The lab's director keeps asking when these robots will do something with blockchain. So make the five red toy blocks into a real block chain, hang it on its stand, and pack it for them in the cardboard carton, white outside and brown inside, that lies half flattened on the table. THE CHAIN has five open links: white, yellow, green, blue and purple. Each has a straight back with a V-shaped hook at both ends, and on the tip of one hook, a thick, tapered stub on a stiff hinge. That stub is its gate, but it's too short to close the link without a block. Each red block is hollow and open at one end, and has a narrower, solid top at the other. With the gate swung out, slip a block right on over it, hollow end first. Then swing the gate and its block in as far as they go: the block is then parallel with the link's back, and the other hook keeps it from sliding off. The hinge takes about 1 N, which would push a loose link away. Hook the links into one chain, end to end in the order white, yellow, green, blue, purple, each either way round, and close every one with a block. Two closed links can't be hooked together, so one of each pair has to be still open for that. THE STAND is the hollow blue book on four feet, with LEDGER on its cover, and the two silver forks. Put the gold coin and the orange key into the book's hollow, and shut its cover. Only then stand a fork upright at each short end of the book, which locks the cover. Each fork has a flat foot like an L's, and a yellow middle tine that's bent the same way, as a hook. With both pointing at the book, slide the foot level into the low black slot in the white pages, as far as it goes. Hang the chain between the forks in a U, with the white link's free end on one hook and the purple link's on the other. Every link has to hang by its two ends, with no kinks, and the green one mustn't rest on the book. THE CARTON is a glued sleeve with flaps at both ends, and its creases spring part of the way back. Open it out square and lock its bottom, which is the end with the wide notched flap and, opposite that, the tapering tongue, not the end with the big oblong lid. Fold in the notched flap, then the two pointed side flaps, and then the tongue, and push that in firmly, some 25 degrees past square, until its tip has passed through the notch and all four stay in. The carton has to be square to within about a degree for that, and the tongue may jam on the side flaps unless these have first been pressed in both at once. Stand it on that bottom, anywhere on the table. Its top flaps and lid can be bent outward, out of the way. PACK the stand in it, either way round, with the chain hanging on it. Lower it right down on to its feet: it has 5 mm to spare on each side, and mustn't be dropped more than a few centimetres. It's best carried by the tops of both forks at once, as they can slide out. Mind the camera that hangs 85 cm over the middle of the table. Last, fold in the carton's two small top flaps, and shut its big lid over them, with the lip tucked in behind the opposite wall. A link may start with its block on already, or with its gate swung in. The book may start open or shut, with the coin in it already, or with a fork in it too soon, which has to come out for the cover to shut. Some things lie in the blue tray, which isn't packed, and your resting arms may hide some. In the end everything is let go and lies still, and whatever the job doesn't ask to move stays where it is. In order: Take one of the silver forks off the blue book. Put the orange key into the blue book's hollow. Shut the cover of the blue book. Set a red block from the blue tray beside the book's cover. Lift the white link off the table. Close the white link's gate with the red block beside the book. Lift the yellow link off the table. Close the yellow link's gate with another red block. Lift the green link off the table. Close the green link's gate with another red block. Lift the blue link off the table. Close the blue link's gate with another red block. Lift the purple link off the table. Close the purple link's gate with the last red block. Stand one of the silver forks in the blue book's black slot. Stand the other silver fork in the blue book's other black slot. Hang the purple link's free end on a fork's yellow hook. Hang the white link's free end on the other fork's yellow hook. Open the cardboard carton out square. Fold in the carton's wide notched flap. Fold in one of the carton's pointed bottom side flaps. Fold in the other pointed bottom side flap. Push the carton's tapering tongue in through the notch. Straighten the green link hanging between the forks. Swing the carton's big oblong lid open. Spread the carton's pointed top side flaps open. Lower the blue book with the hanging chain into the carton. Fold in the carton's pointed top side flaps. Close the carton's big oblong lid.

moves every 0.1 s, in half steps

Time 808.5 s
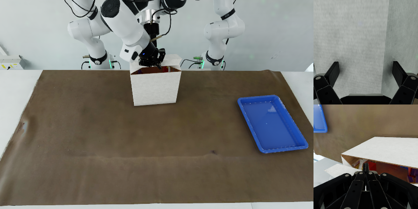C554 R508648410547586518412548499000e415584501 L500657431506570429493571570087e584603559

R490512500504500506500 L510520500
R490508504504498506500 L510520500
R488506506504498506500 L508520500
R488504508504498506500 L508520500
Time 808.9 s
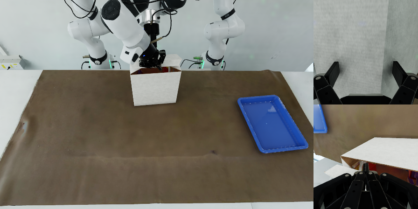C554 R509649410547586519412548499000e416585500 L500657431506570429493571570087e584603559

R488504508502500506500 L508520500
R488504508502500506500 L508520500
R488504508502500506500 L508520500
R488504508502500506500 L508520500
R488504508502500506500 L508520500
R488504508502500506500 L508520500
R488504508502500506500 L508520500
R488504508502500506500 L508520500
R488504508502500506500 L508518500
R490504508 L508518500
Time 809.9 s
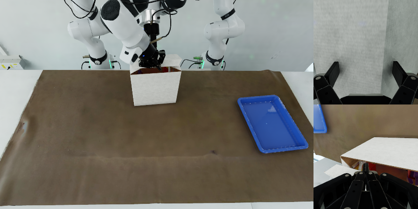C554 R508649409547586519412548500000e416585499 L500657431506570429493571570087e584603559

R490506508 L508518500
R492506508 L508518500
R492506508 L508518500
R492506508 L508518500
R492506508 L508518500
R492512514 L508528500
R492518518 L508536500
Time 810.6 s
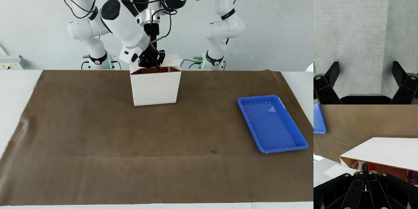C554 R508649409546587519412547500000e416585499 L500657431506570429493571570087e584603559

R494524522 L508542500
R494530524 L510548500
R496532524 L510550500
R496532522 L508552500
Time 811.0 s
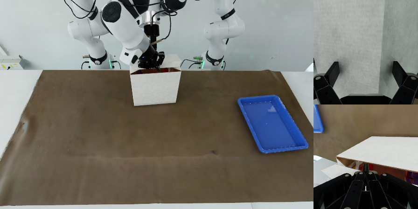C554 R507652410545587520411546500000e416585500 L500659431506570429494571570087e584603559

R498530520 L508552498
R498528518 L508552498
R500526518 L510552498
R502526520 L510554498
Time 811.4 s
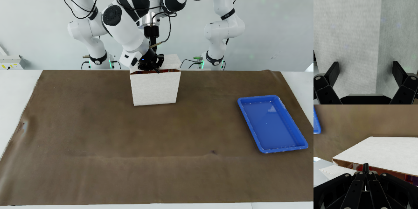C554 R507654410545587520411545501000e416585499 L500661431506570429494571570087e583604559

R502522520 L510552498
R502518522 L510550498
R504514522 L510548498
R504514524 L510548498
R504514524 L510548500
R504514524 L510548500
R504514524 L510548500
R504514524 L510548500
R504514524 L510548500
R504514524 L510548500
R504514524 L510548500
R504514524 L510548500
R504514524 L510548500
R504514524 L510548500
R504512520 L510548498
R504512518 L510548498
R504510516 L510550498
R504510512 L510550498
R504508510 L510552498
R504508508 L510552498
R504506506 L510552498
R506506504 L510554498
R506506502 L510554498
R506504500 L510556498
R506504498 L510556498
R506504496 L510558498
R506504494 L510558498
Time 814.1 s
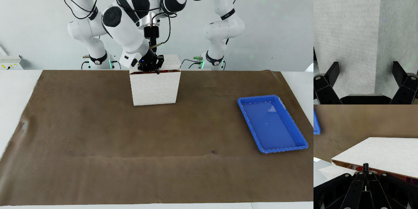C554 R507655410545587519411545501000e416585499 L500661431506570429494572570087e583604559

R506502492 L510560498
R506502490 L512560498
R508502492 L512558498
R508502492 L512558498
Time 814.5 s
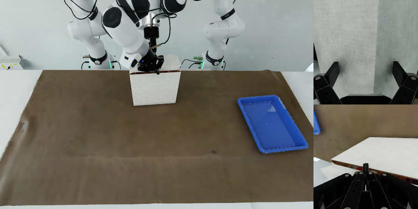C554 R507655409545587520411545501000e416585499 L500661431506570429494572569087e583604559

R508502492 L512558498
R508502492 L512558498
R508502492 L512558498
R508502492 L512558498
R506502492 L512558498
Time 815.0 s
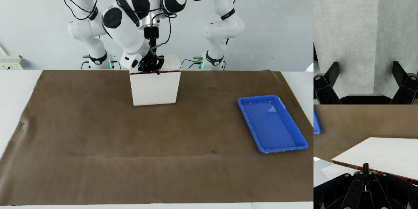C554 R507655409545587520411545500000e416585498 L500662431506570429494572569087e583604559

R504502494 L512558498
R502500496 L512554500
L512544500
R500500504 L512538502
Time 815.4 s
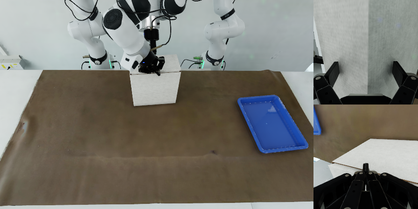C554 R507655408545587520411546500000e417585497 L500664431506570429494572569087e582604559

R500500506 L512536502
R500500506 L512536502
R500500506 L512536502
R500500506 L512536502
R500500506 L512536502
R500500506 L512536502
R500500506 L512536502
R500500506 L512536502
R500500506 L512536502
R500500506 L512536502
R500500506 L512536502
R500500506 L512536502
R500500506 L512536502
R500500506 L512536502
R500500506 L512536502
R500496500 L512538502
R500494496 L512540502
R502490490 L512542500
R502486484 L512544500
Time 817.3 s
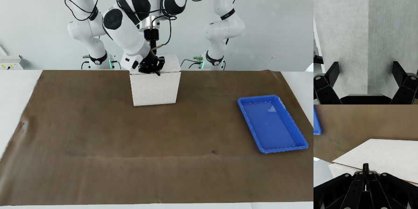C554 R507655408545587520411546499000e417585497 L500664431506570429494572569087e582604559

R502480478 L512548500
R504478472 L512548500
R504478470 L510546502
R502480462 L510542502
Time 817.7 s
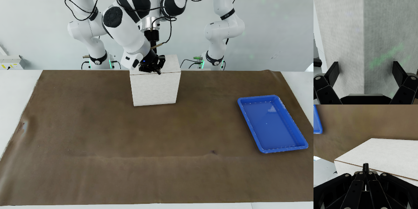C554 R508653408545587520411546499000e417585497 L500666431506570428494572569087e582604559

R502482458 L510544502
R500484456 L510544502
R498486456 L510546502
R496488460 L510546502
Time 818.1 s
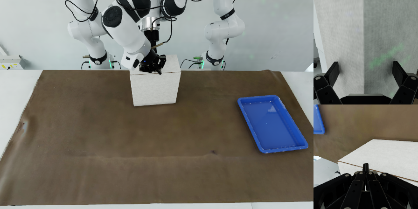C554 R509652406546587521412547498000e417586495 L500666431506570428494572569087e582604559

R496492464 L510546502
R496494468 L510546502
R494496470 L510546502
R494496472 L510546502
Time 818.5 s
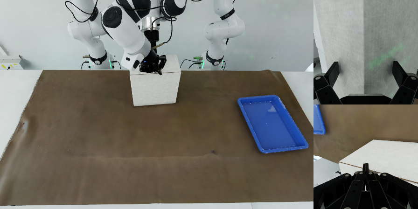C554 R509651405546586521412547498000e417586494 L500666431506570428494572569087e582604559

R494496472 L510546502
R494494472 L510546502
R494494472 L510546502
R496496476 L510546502
R496498480 L510546502
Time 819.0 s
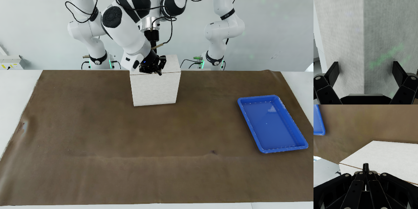C554 R509651404546587520412547498000e418586493 L500666431506570428494572569087e582604559

R496498482 L510546502
R496496482 L510546502
R496496482 L510546502
R496496482 L510546502
R496498482 L510546502
R496498482 L510546502
R496498484 L510546502
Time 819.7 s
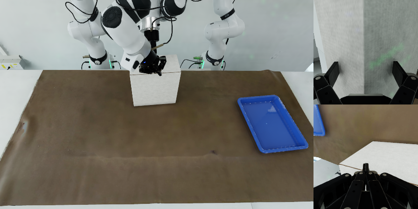C554 R509651403545587520412547498000e418587493 L500666431506570428494572569087e582604559

R496498486 L510546502
R496498488 L510546502
R498498490 L510546502
R498498494 L510546502
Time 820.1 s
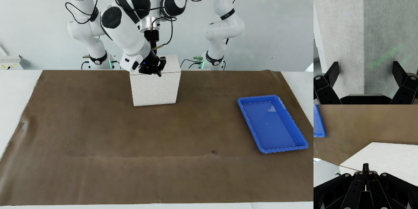C554 R508651402545587520411546499000e418587492 L500666431506570428494572569087e582604559

L510546502
L510546502
L510546502
L510546502
R492482492 L510532502
R484462484 L510518502
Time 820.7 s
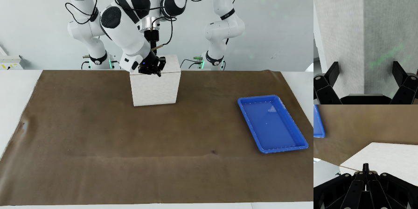C554 R508650401545587520411546500000e418587491 L500666431506570428494572569087e582604559

R468442472 L510496504
R454430464 L510476504
R438440458 L510458508
R430454456 L508442512
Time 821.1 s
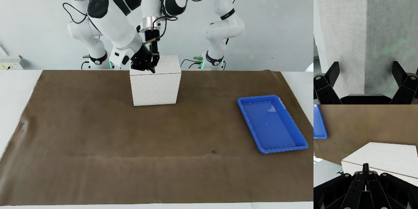C554 R500640396545587520411545501000e417587490 L502664430507570429492572569087e583604558

R432470460 L502434518
R430478460 L508432530
R426482462498494498500 L514434538
R424484462498494498500 L522434544
